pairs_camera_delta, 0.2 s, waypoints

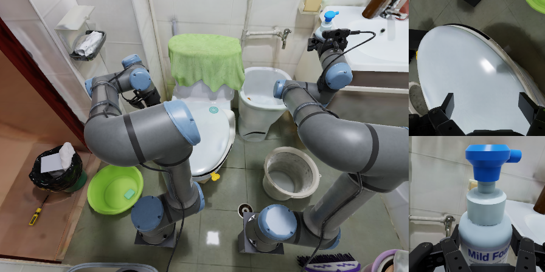R 504 -428 888, 17 -77 62, 97 2 -25, 65. L -197 -80 1026, 31 72 62, -72 -24 65, 87. Camera 1376, 2 -56 -83

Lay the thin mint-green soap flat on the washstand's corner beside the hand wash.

R: position x=+54 y=-27 z=-7 rotation rx=-1.4 ry=-1.7 rz=+7.1 grip=-39 | L: position x=-50 y=+53 z=+35 rotation rx=+1.4 ry=+0.5 rz=-0.9 grip=+1
